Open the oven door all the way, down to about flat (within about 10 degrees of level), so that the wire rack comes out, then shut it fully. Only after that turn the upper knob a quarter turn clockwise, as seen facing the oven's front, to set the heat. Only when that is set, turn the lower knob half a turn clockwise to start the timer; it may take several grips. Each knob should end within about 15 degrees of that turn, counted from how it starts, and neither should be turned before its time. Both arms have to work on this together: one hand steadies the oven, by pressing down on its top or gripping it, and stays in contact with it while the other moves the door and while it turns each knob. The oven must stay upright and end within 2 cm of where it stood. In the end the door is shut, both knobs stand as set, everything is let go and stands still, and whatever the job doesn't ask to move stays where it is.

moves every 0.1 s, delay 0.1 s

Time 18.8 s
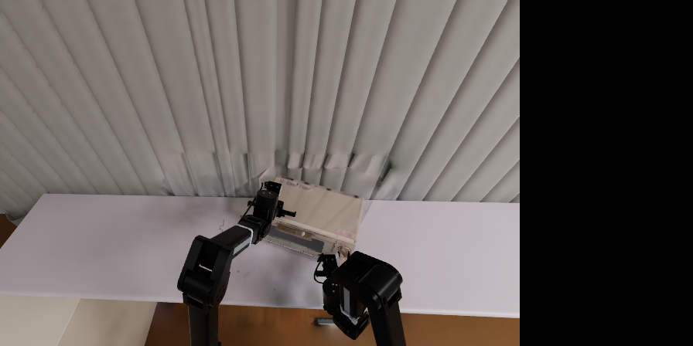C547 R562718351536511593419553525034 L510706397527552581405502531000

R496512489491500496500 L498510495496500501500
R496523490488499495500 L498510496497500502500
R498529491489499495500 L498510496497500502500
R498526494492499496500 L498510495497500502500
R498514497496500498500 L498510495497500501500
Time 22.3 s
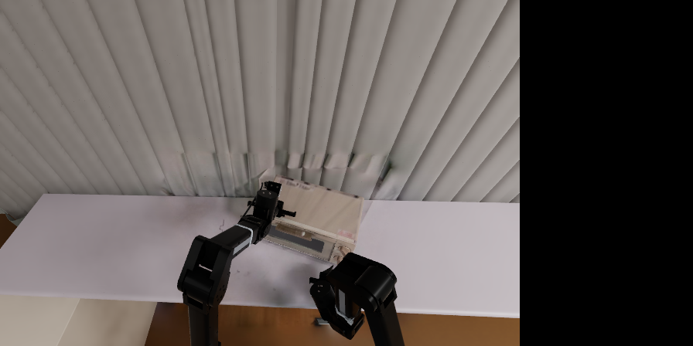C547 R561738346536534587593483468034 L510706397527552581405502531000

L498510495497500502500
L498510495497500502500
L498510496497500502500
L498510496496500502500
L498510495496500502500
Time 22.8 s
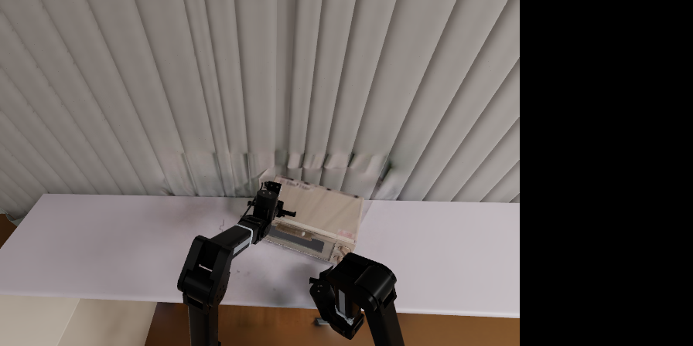C547 R561738346536534587593482468034 L510706397527552581405502531000

L498510495496500502500
R502501507 L498510496496500502500
R503502514 L498510495496500502500
R503501515 L498510495497500501500
R502501512 L498510495497500501500
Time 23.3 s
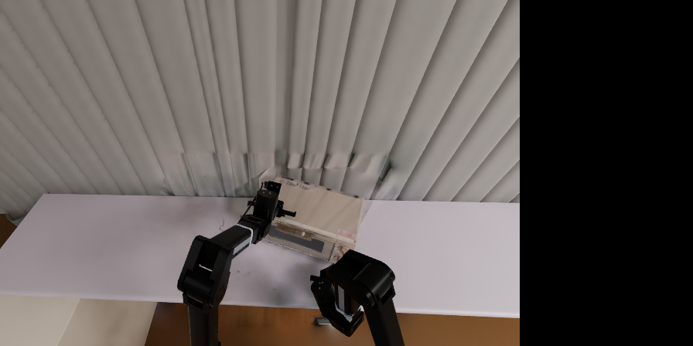C547 R562739349538534586593481467034 L510706397527552581405502531000

R501501508500499501494 L498510496497500502500
R499500505500499501494 L498510496496500502500
R498500503500499501488 L498510495496500502500
R499500502500499501488 L498510495496500502500
R499500502508507521488 L498510496496500502500
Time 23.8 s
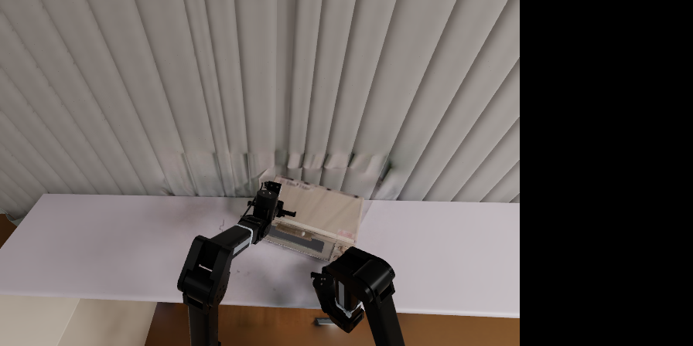C547 R563739351537534586593481467019 L510706397527552581405502531000

R499500501517515541490 L498510495496500502500
R499500501522519553492 L498510495496500502500
R500499501523521555494 L498510496497500501500
R501499501523522557495 L498510495497500502500
R501499501523522557495 L498510496497500502500
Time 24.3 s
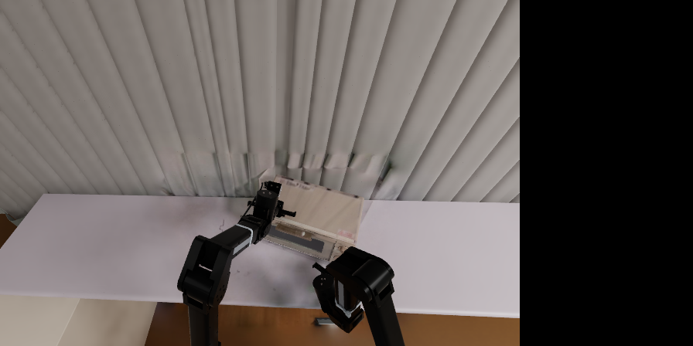C547 R561739352535535587568554450014 L510706397527552581405502531000

R501499500523523558504 L498510496496500502500
R502500500523523558500 L498510495496500502500
R502500500523523558500 L498510495496500502500
R502500501523523557500 L498510495496500502500
R502501501522523557500 L498510496496500502500
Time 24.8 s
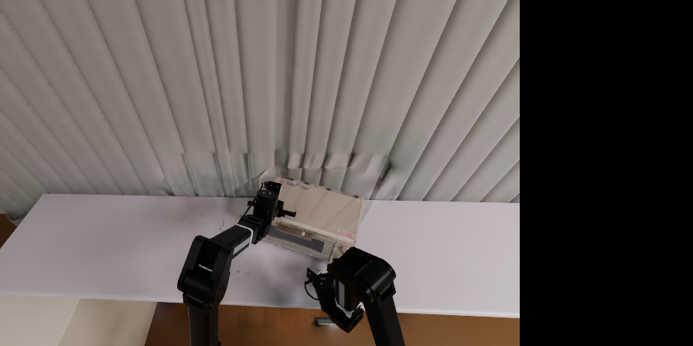C547 R560737352534535587483594469015 L510706397527552581405502531000

R502501500522523557500 L498510495496500502500
R501501501522522558500 L498510495497500502500
R501502501523522558500 L498510495497500501500
R501502501523522558500 L499510496497500501500
R501502502522522558500 L498510496496500502500
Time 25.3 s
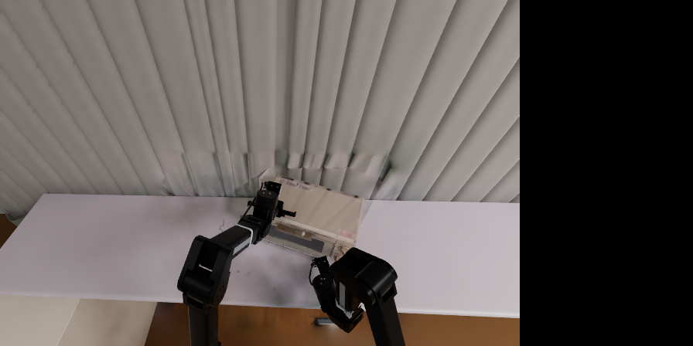C547 R561736352534533588418556510014 L510706397527552581405502531000

R500502502514513538500 L498510496496500502500
R500502502506506518500 L498510495496500502500
R500502501502501506522 L498510495497500502500
R500502501500500503522 L498510496497500502500
R497500496501500502513 L498500495496500502500
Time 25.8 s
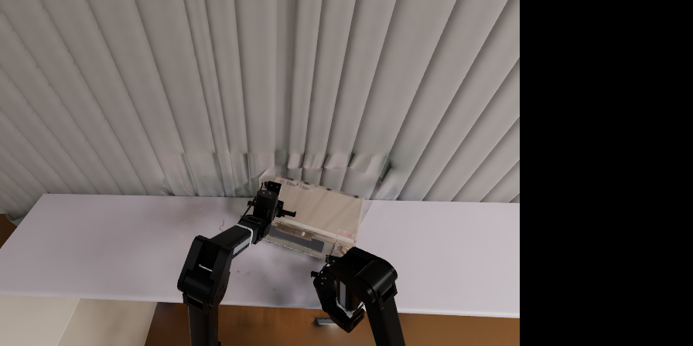C547 R562736352535534587406518530033 L510706397527552581405502531000

R494499492 L498491495496500502500
R495494482500500501517 L497481491497500501530
R497490476500501501517 L497470491500499500530
R500483473500502501529 L497459489503500499540
R503478473500502500521 L498449490506500497534
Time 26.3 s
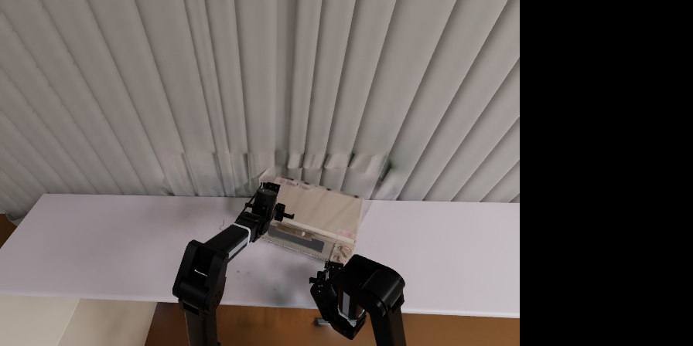C547 R559732344532534588405515529060 L506705390523564574405500530039

R505474480500502500523 L498446491509500496540
R505473487500502499514 L498450491509500496530
R504484494499502499507 L501462497509500496515
R503496497 L503471505509500496500
L504475509509500496500
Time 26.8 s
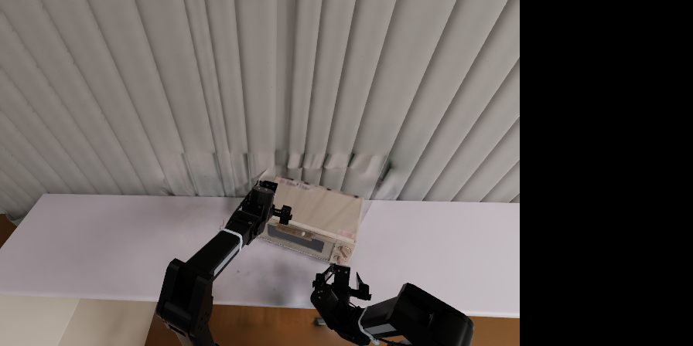C547 R561723338534534588406515530083 L504695383524563574405500531082

L505473509509500496500
R499498501 L505473510509500496500
R499498501 L505473510510500495500
R500498501 L505475509509500496500
L504483506506500497500
